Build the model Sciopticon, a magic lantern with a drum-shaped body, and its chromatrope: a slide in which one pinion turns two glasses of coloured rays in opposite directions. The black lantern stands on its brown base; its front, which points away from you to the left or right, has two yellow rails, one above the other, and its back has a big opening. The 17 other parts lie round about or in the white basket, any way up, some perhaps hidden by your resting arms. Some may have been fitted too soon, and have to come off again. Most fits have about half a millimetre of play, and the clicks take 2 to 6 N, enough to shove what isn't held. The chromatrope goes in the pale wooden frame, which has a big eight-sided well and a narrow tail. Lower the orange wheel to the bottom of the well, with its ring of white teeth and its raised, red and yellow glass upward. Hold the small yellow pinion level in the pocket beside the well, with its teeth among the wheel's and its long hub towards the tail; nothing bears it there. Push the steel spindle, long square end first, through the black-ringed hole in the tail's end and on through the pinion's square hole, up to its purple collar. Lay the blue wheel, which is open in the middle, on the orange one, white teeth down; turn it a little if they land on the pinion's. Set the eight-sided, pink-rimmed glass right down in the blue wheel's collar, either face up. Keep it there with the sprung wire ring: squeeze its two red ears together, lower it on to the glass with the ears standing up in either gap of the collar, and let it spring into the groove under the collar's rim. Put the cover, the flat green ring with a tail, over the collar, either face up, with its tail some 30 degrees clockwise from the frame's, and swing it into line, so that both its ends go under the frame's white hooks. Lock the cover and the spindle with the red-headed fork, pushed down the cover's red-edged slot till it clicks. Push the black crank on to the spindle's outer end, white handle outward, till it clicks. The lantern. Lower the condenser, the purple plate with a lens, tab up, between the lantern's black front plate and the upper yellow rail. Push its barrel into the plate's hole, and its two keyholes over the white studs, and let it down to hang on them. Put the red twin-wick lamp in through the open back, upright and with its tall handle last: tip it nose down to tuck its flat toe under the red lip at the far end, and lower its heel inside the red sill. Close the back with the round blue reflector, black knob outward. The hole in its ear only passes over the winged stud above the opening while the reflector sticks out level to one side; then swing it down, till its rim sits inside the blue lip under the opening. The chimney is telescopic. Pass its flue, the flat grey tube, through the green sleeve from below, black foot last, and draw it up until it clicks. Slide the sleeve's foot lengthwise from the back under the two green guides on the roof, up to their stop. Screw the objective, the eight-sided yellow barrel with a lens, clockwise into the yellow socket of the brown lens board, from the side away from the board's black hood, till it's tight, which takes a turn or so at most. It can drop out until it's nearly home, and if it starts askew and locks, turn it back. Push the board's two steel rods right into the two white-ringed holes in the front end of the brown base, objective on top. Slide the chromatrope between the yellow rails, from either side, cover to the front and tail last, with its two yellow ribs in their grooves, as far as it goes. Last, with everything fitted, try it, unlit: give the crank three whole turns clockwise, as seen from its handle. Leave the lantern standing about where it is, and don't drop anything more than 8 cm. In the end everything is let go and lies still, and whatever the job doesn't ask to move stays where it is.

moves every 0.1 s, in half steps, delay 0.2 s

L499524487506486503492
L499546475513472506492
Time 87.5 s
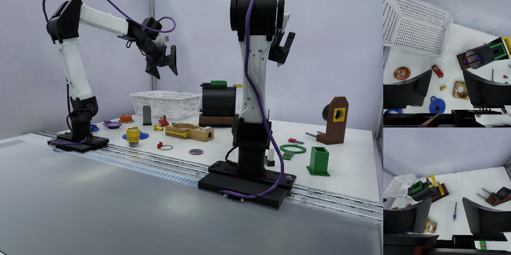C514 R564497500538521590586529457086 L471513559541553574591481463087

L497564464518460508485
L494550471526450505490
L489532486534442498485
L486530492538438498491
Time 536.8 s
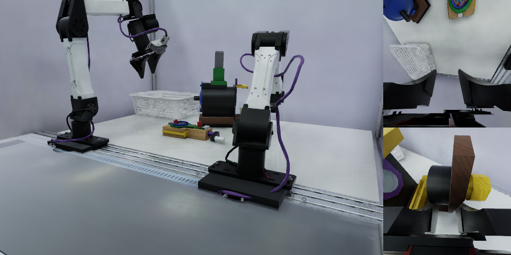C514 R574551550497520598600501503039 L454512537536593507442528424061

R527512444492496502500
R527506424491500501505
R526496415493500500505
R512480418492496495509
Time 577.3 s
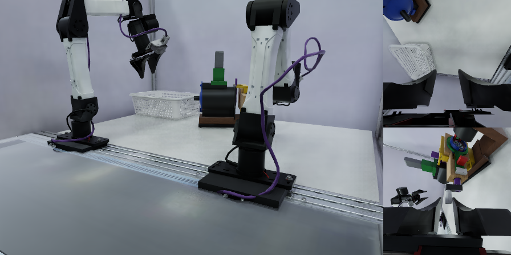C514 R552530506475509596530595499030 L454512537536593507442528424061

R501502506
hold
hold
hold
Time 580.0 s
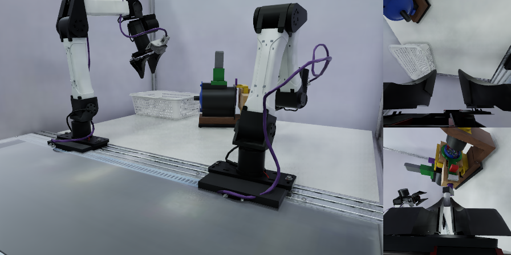C514 R558534507474507596528596500016 L454512538536593507442528424061

R492538495
R485534495499496498500
R481534495
R481530495
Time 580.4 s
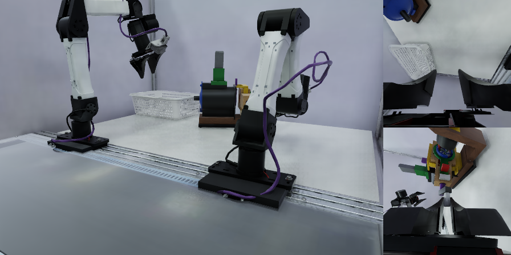C514 R559540507474509596526597498016 L454512538536593507442528424061

R478524494
R477520497
R474520499
R474518499
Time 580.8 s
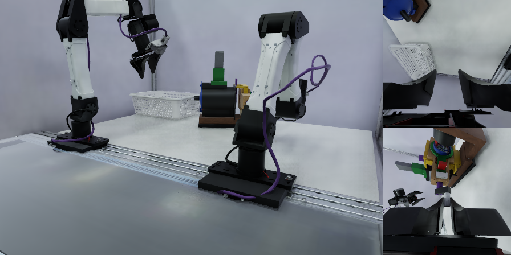C514 R558543507474509596527596499016 L454512538536593507442528424061

R475514501499500498500
R479508501501504497500
R487506501
R490504499
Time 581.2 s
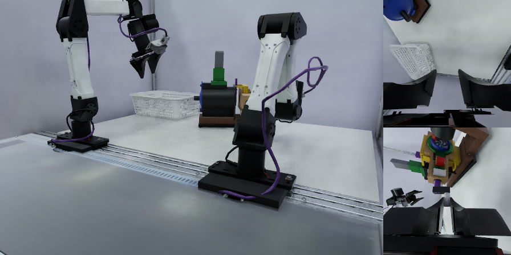C514 R555544508473509596527596498016 L454512538536593507442528424061

R496502500
hold
R500500500500500500500
hold
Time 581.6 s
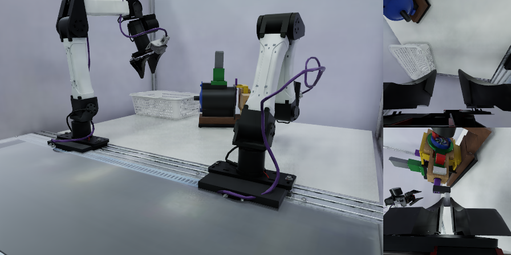C514 R553545508473509596528596499016 L454512538536593507442528424061

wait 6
R487498501
R472496500
R464488503
R464480503502500499500
R473472502
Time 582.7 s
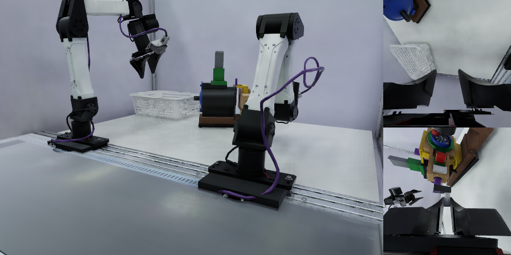C514 R551545508473509596528596499016 L454512538536593507442528424061

R474464504
R481456504500502500500
R486450504
R497448502502504499500
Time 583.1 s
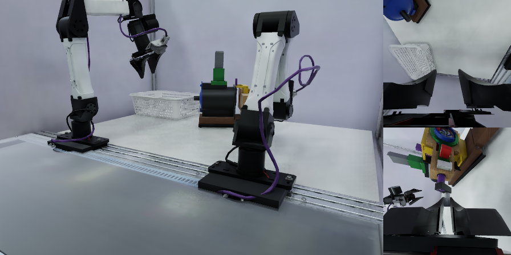C514 R548542508473508596528596500016 L454512538536593507442528424061

R506448503502506499500
R515450502502506499500
R524452502502506499500
R532456502
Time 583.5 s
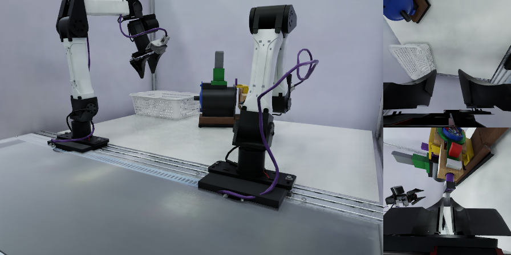C514 R546538508473509596528596499016 L454512538536593507442528424061

R536458502500504500500
R545462501
R554464501501506497500
R560474499501508497500
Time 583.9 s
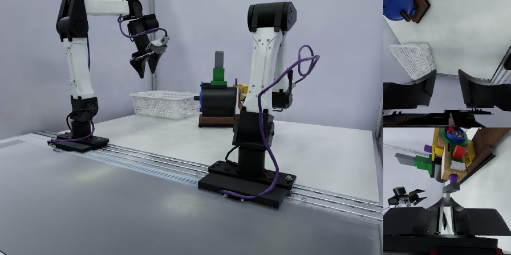C514 R547535508472510596527596498016 L454512538536593507442528424061

R566482501501510497500
R569494499500512496500
R572508499498514497500
R567524500496514498500
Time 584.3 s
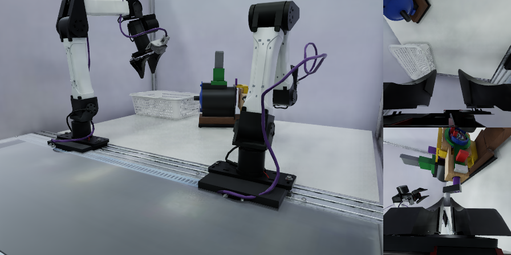C514 R549533508469509595526596500016 L454512538536593507442528424061

R556540500493510500500
R540550502493508500500
R531558501489508502500
R517564501489506502500
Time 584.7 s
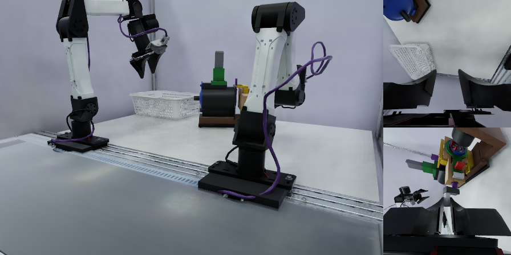C514 R555531507471506595528596502016 L454512538536593507442528424061

R505562501489502502500
R491552501493500500500
R481544500
R475532501
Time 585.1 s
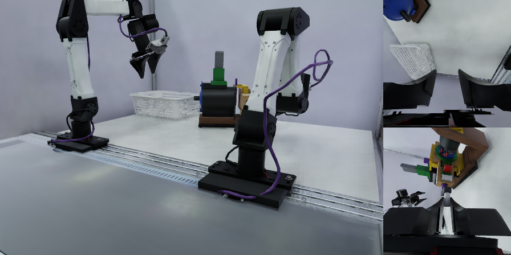C514 R560538507474508596527596499016 L454512538536593507442528424061

R470528501501500497500
R466522502
R462514502
R464502503
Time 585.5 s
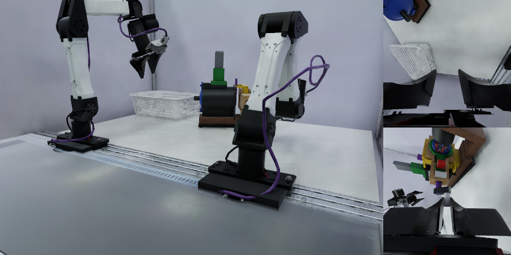C514 R556544508473510596527596498016 L454512538536593507442528424061

R466496502502500499500
R470486501
R472480503
R472470503500502500500
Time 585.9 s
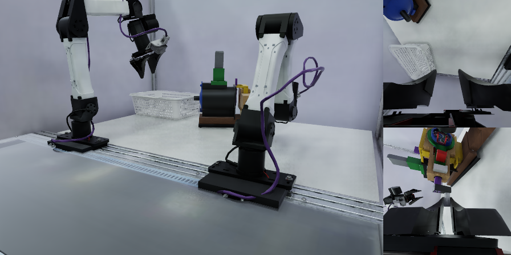C514 R551545508472509596528596499016 L454512538536593507442528424061

R472462503
R481456504502504499500
R489452504
R499450503
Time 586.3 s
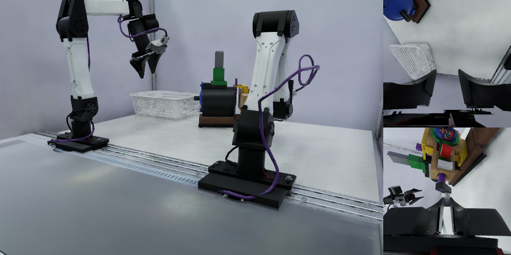C514 R547542508473508596528596500016 L454512538536593507442528424061

R506448503
R515448502502506499500
R524450502
R530456503
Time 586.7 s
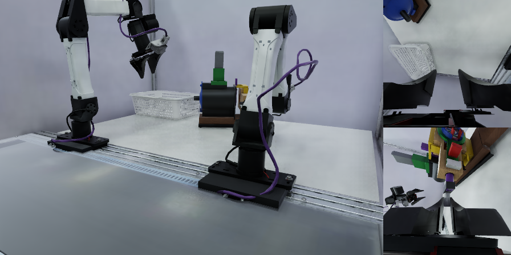C514 R546538508473509596528596499016 L454512538536593507442528424061

R530462503
R533462501
R534464503503504498500
R538464501503506498500
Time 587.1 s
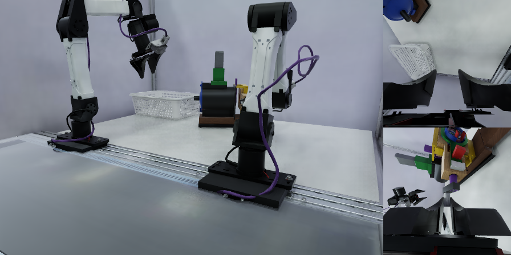C514 R546535508473510596527596498016 L454512538536593507442528424061

R541468499502504496500
R542470501502506496500
R539474500502506496500
R536478502502508496500
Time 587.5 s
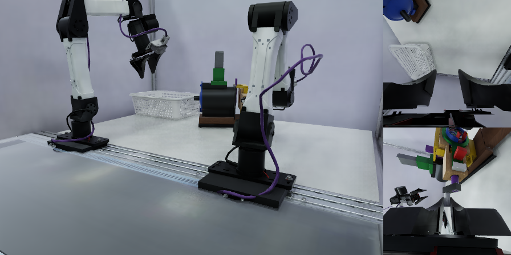C514 R547534508471510595527596498016 L454512538536593507442528424061

R536478502502510496500
R536480502502510496500
R533480501502510496500
R533482501502510496500
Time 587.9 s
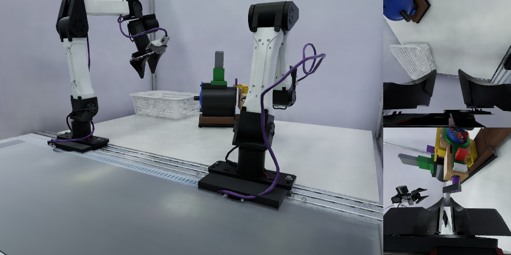C514 R548533508469509595526597499016 L454512538536593507442528424061

R524490502501510497500
R506498503
R493502504
R490502503
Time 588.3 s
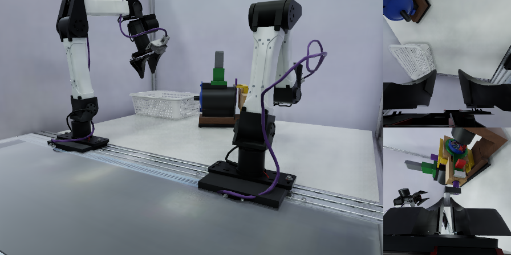C514 R553531508474508596527596499016 L454512538536593507442528424061

R492502502
R495502503
R495502503
R495502503
R497502502
R513506502499502498500
R530510499499504498500
R536516497
R538524498497502499500
